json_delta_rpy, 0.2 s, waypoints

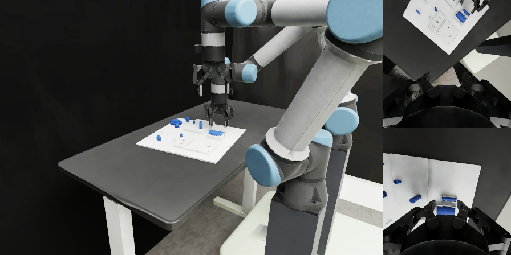R 462 -26 59, -1 0 -100, -97 -25 1, 60. L 326 254 288, -4 1 -100, -67 -74 2, 85. Camera -154 1055 527, 54 -76 -37, -81 -58 0

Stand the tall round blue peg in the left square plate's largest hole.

{"right": {"position": {"x": 16.8, "y": 3.0, "z": 14.8}, "rotation": {"roll": 0.0, "pitch": 0.0, "yaw": 5.0}}, "left": {"position": {"x": 0.0, "y": 0.0, "z": -0.1}}}
